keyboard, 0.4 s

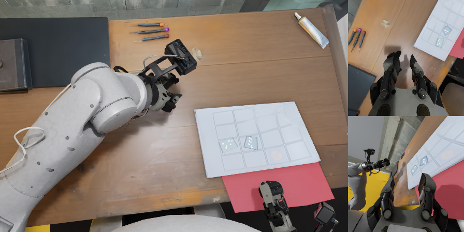R 285 686 -38, -26 13 96, 53 85 3, 66. L 48 642 187, 54 79 29, 57 -9 -82, 22. Camera 788, 7 98 19, 100 -8 0

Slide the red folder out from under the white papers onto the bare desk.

R> d5 f8 s20 k4 e3 j6 x6 L> d44 f15 s5 e2 x11
